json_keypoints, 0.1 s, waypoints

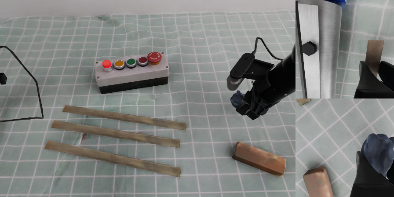R 351 -186 52, 20 25 -95, 76 -65 -1, 28. L 402 437 43, 1 3 -100, 11 -99 -2, 21. Camera 30 31 517, 60 2 -80, -2 -100 -3
{"right": {"points": [327.4, -216.2, 165.7, 333.1, -170.7, 52.2, 369.3, -201.8, 51.6]}, "left": {"points": [400.8, 433.4, 163.4, 404.6, 416.0, 42.9, 400.0, 457.1, 44.0]}}

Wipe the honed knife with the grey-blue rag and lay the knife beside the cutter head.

{"right": {"points": [328.3, -217.1, 173.1, 337.4, -172.8, 60.0, 369.4, -200.4, 59.6]}, "left": {"points": [409.0, 444.9, 159.4, 410.9, 436.4, 39.3, 410.1, 456.4, 39.6]}}
